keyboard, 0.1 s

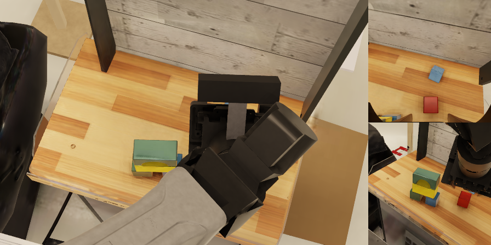R 59 683 225, 2 72 70, 100 0 -4, 55. Camera 753, 0 93 36, 100 0 0

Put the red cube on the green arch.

> f3 w1 x1
